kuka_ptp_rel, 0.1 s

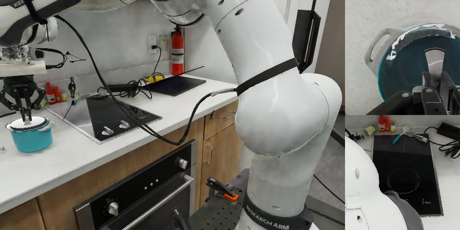R joints -4 39 33 -79 -20 112 49, 672 254 302, -1 4 -100, 30 95 3, 12. Camera -107 419 587, 64 -67 -39, -72 -69 0

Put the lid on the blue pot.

PTP_REL {A1 -0.04, A2 -0.09, A3 0.02, A4 -0.19, A5 -0.04, A6 0.22, A7 0.10}
GRIP(0.0)
